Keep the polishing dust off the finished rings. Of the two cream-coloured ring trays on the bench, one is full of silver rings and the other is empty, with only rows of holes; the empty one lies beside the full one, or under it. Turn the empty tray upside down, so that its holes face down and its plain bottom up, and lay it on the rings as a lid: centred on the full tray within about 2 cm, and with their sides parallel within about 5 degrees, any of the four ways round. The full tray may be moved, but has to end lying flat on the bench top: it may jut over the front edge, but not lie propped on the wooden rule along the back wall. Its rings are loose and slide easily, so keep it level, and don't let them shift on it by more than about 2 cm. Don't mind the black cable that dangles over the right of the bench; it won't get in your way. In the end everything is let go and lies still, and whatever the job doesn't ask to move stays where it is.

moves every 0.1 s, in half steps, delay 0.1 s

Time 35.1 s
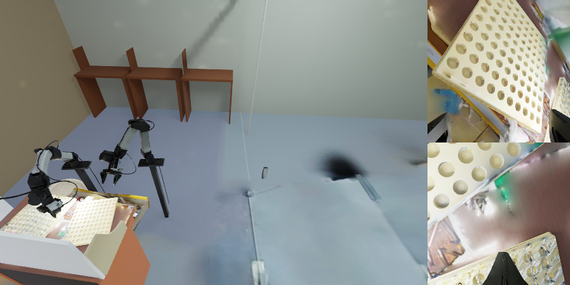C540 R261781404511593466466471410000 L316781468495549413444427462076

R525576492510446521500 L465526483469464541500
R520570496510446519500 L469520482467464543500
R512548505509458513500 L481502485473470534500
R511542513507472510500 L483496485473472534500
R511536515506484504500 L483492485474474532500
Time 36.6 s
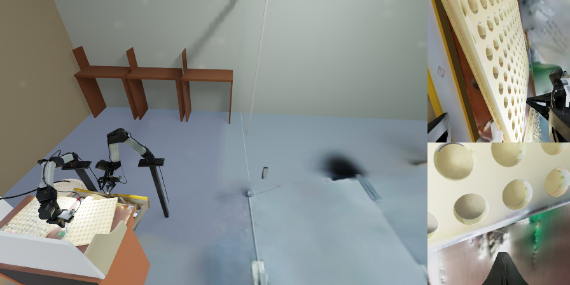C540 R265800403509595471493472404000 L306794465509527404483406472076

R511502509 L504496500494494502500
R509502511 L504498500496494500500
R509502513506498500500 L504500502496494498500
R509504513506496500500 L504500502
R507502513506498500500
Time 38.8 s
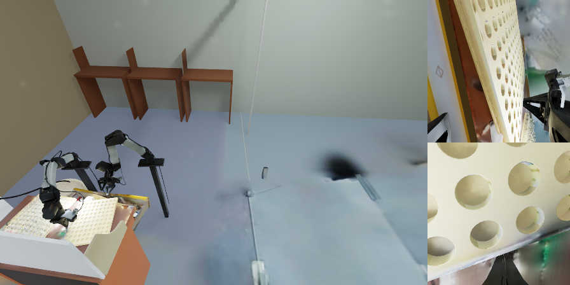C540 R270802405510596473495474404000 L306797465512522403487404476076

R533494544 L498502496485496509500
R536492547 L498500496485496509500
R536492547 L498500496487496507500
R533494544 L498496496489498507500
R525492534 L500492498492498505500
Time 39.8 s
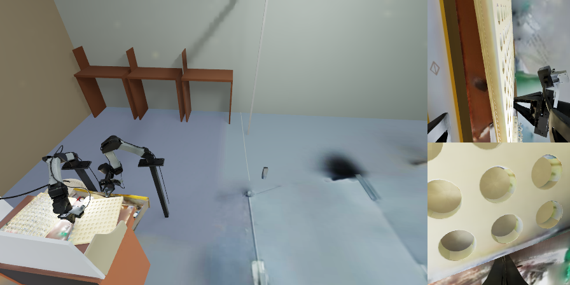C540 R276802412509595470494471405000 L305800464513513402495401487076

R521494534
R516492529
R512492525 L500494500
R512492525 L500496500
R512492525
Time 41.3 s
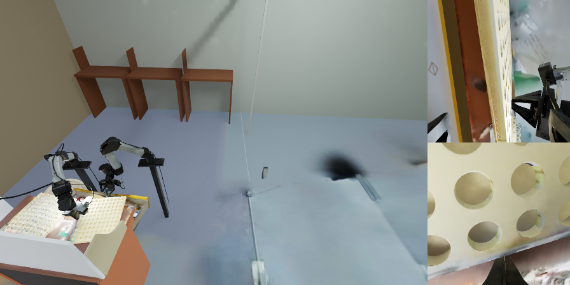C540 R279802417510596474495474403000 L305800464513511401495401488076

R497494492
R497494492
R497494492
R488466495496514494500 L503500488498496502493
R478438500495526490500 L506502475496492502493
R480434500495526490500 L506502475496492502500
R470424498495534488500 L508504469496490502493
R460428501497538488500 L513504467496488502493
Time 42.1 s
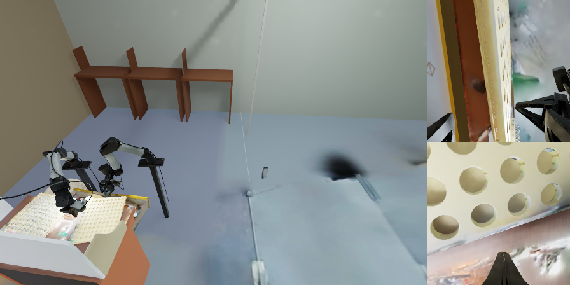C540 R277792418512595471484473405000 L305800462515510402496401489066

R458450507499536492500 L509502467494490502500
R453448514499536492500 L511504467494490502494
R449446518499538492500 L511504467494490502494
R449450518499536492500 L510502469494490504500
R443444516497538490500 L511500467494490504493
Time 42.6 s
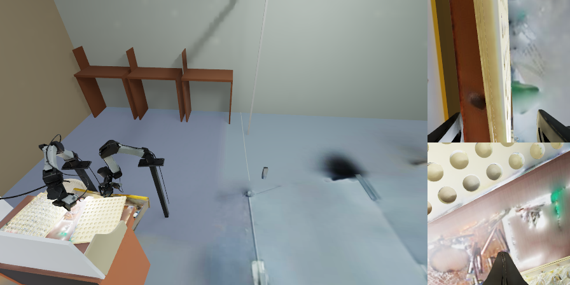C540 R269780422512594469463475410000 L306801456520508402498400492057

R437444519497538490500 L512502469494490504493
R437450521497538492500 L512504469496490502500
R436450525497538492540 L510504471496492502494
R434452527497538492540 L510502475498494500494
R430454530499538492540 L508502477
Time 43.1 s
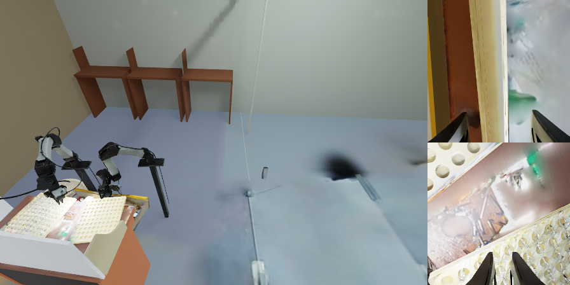C540 R258769429511593465443477421039 L307801452525506403500400494045

R428454530497536492540 L507500483500498500460
R426458532497536492540 L503498488500500500460
R429462536499534492532 L501496490500500500477
R429464536499534492516 L503498492502502498487
R429466536499532492507 L501496492502502498486
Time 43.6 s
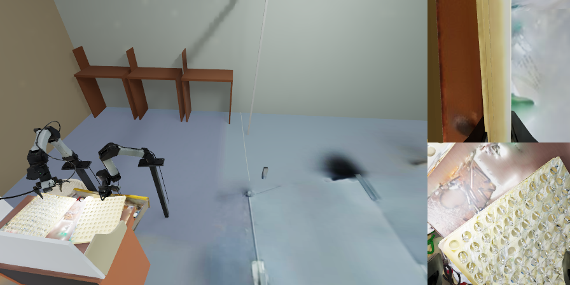C540 R244758437510592462427480435097 L308800451526505404501400495014

R429468540499532492500 L503492492502502498486
R429470540500532494500 L503490492
R429472542502530494500 L503486492
R429474540502530494500 L501484492
R427478542501530492500 L501486492
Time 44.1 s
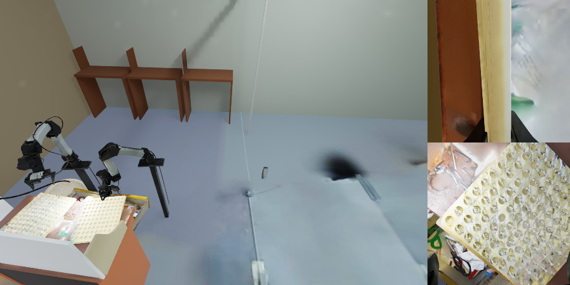C540 R230750446507591459415484450098 L308800451526505404501400495014

R427480544501528492500 L501486490
R429480546501528492500 L499488490
R431480545502526494500 L499480490
R431482545502526494500 L499472490
R431486545504526494500 L501468492
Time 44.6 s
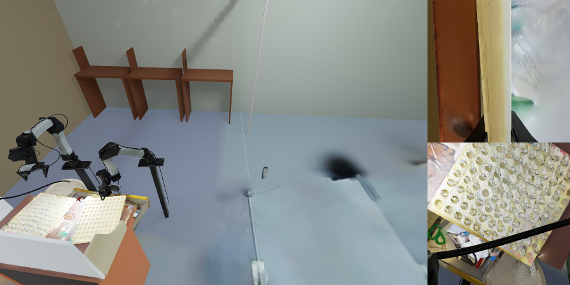C540 R216743457505590456406489467098 L308798450526506404501400494014

R429488546503524492500 L499468492
R431488545503524492500 L500470494
R431490547503522492500 L500468494
R433490547504520494500 L498466494
R433490547504518494500 L498462494
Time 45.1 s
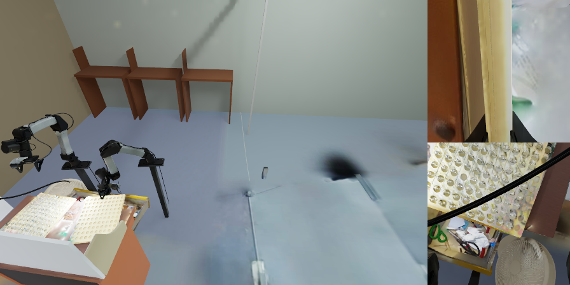C540 R199739469501590456401496489098 L309795450526507404499400492014

R437492543502516494500 L497460492
R456492529502508496500 L497464492
R464492521500504498500 L495462492494500506490
R467490517500502498500 L495462492494500506490
R465488513498504500500 L495460492494500506490
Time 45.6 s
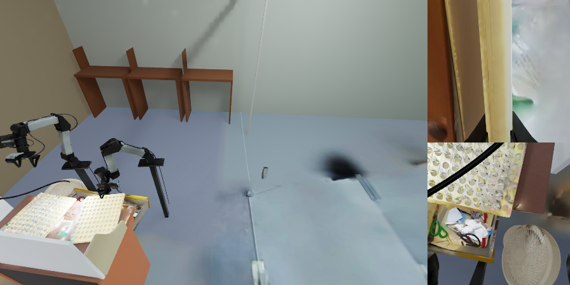C540 R191738476501590457400500498098 L309793450526508404497400491014

R467486511496504500500 L495460492493500509490
R474488506496502500500 L497462492493498509490
R476488504 L497462492493498509490
R478488502498500502500 L497460492493498511490
R478488502498502502500 L497460492491498511490
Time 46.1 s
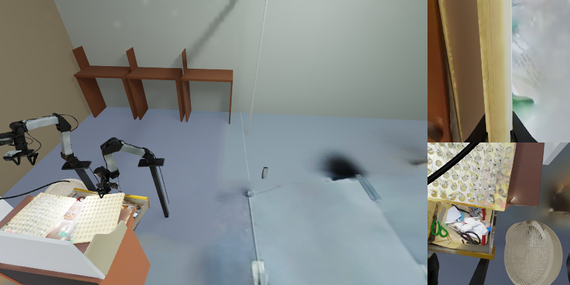C540 R187737480501590457400502502098 L309792450525508404495401490014

R476488502 L497460492491498511490
R476490500 L498462494491498511490
R480492496 L498462494491498511490
R485494493 L497462492491498511490
R487496491 L497462492491498513490
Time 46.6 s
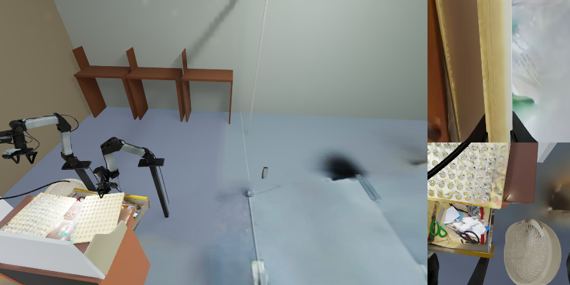C540 R185736482501590456400503504098 L309792450525509404495401490014

R487496489 L497462492491498513490
R487496489 L498464494491498513490
R487496489 L498472494491498511490
R487498489 L500482496493500509490
R489502491 L500490496494500506490
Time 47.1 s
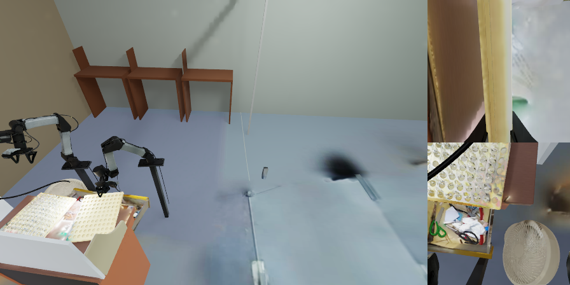C540 R185735481501590456400502503098 L308788450525507404498400492014

R494502494 L500494498496500504490
R496500496
R496498498
hold
hold
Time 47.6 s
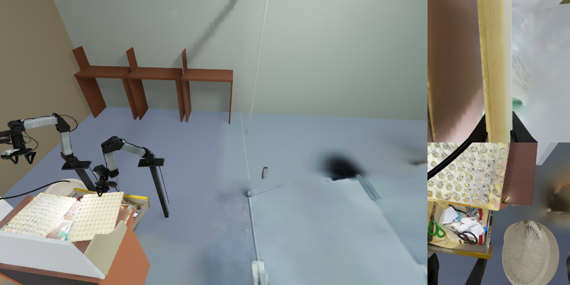C540 R184736480501590456400502503098 L308787449526506403500400494014

L498504500
L498504500
L498504500
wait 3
L492480501505502484490
L486458501510504469490
L480436502513506457490
L474418500512508451490
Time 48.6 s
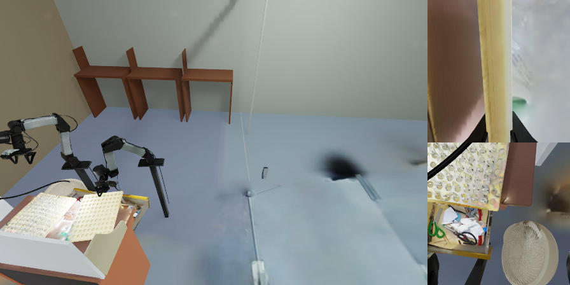C540 R184736480500590456400502503098 L308784449526506404489401491014

L466416503514510447490
L462426505516512443490
L460436507517512438490
L460438505517514436490
L456440505517514436490
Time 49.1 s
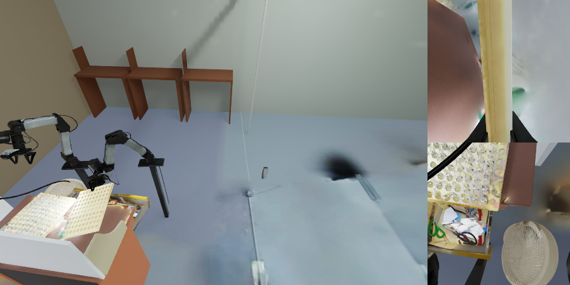C540 R184736480500590456400502503098 L302768449522505403460409487014

L454438506517514438490
L450438506515516439490
L448438508513516439490
L448442508513518439490
L448444508511518439490
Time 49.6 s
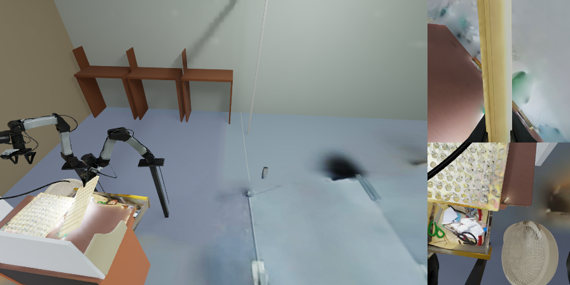C540 R184736480500590456400502503098 L293757450515506401431429485014

L446446508511518441490
L444444508509518441490
L440446509508518443490
L441450511506518443490
L441456511506518443490
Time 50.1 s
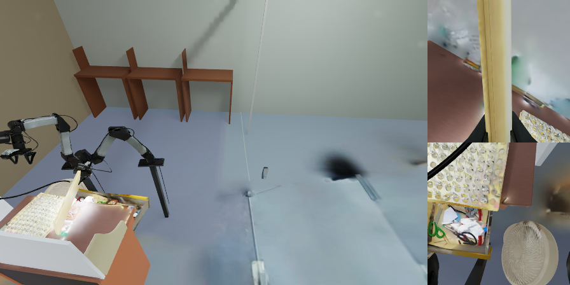C540 R184736480500590456400502503098 L282748450507507400410458491014

L440464509505520441490
L438474509503520442490
L434486507503520440490
L430498507503520440490
L428506508503520440490
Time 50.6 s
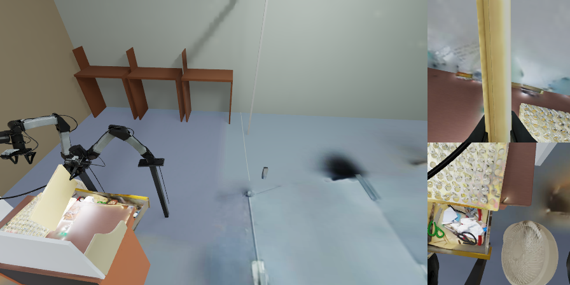C540 R184736480500590456400502503098 L269740452497507400400491502014

L428512508503522440490
L428512508501522440490
L430514507499522442490
L430516507498522442490
L431520509496522444490
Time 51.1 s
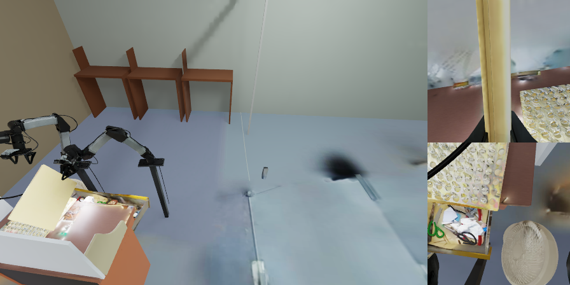C540 R184736480500590456400502503098 L257743452488510401405526515014

L431520509494520444490
L433522509492520446490
L433524509492520446490
L436528507490520449490
L436528507490520449490
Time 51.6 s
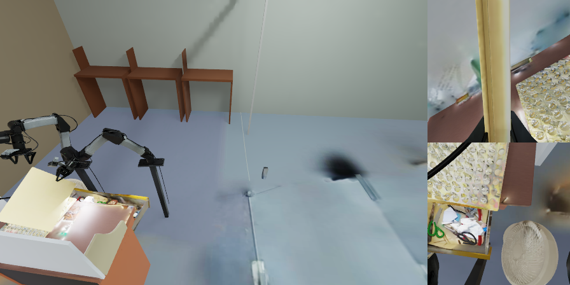C540 R184736480500590456400502503098 L247748453480512403420555523014

L438532507488520451490
L438532509486520453490
L440536509486520453490
L442534508484520455490
L444534508483520457490
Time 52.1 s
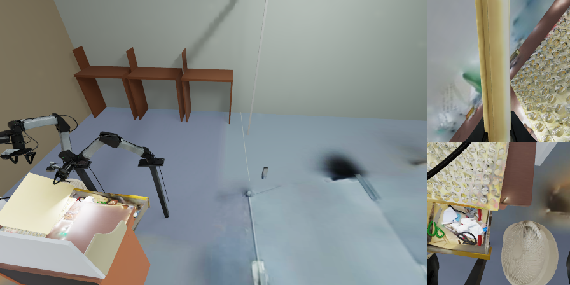C540 R184736480500590456400502503098 L237759454474516405448581528014

L446532508481518459490
L448530508479518462490
L450530506479518464490
L454528508479516466490
L460520505480514471490
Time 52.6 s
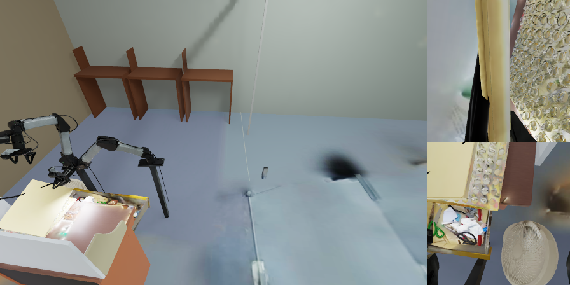C540 R184736480500590456400502503098 L230772455468518407481595525014

L466512505482512479490
L472496504485508491490
L476488504488506497490
L476486504488506501490
L478488504488506503490
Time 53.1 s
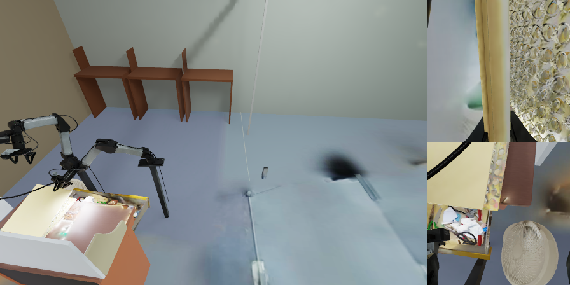C540 R184736480500590456400502503098 L227778456467518408501598519014

L478492504490506503490
L478496506490506501490
L478496506490504501490
L478498506492504503490
L480496506494504504490
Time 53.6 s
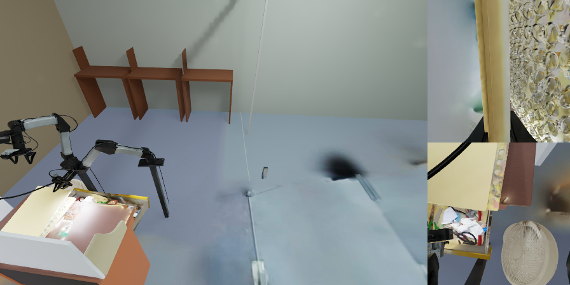C540 R184736480500590456400502503098 L226780455466517408507599515014

L485494507494504506490
L485494507497504508490
L485494507497502508490
L487496507497502510490
L487494507497502510490
